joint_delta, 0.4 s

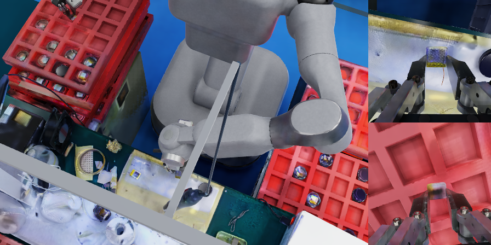R joints -152 54 102 121 -10 7 -72, 50 -545 95, 1 0 -100, 98 -22 1, 22. L joints 144 71 -89 -96 0 -8 60, 424 40 47, 0 0 -100, -18 98 0, 24. Camera 736 191 1313, -35 -15 -92, -40 92 0

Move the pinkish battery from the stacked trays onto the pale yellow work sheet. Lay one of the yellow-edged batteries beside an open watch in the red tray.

R497455491582492428491493 L484432520419521521489490
